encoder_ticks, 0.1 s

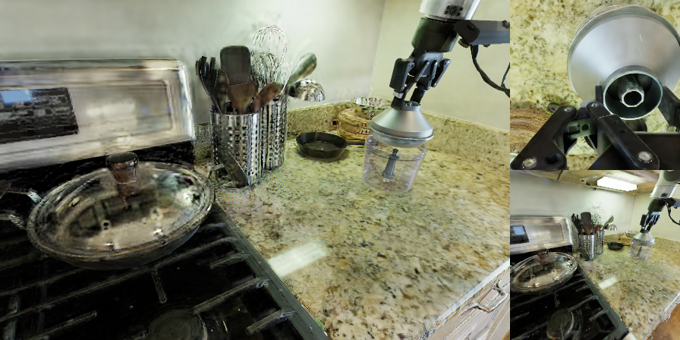R joints -7 7 0 -122 2 140 -9, 603 -68 200, 18 0 -98, 0 100 0, 56. Camera 215 506 345, 79 -41 -46, -46 -89 1
1967,2125,2051,660,2074,3639,1949,56

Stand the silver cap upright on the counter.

1967,2114,2051,686,2071,3598,1951,16
